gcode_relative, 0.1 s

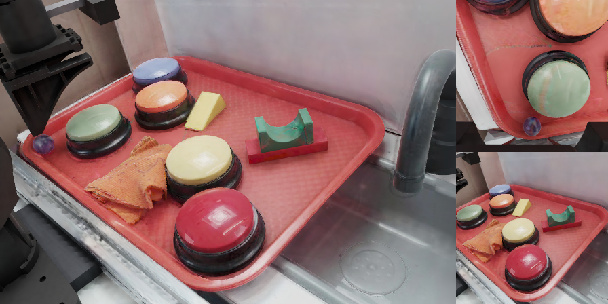R 112 160 59, 0 0 -100, -18 -98 0, 40. Camera 28 -362 313, 46 64 -62, 72 -68 -16

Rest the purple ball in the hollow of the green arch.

G91 G1 X0.1 Y0.3 Z-2.9 A0.0 B0.0 C0.0 S38.9
